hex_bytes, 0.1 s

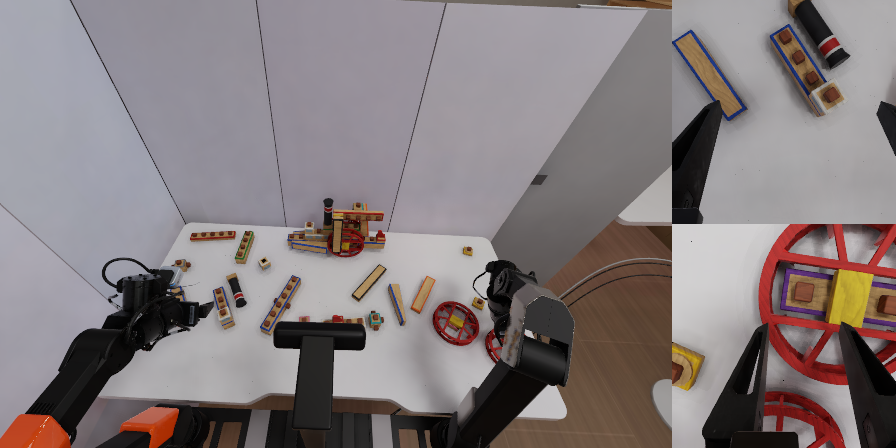R 504 749 328, 48 88 -6, -16 1 -99, 42. L -331 633 334, 3 72 69, 100 1 -5, 97. Camera 808, 3 72 70, 100 -4 0

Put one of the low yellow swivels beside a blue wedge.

7F27508078797DE736616800800800800800800000
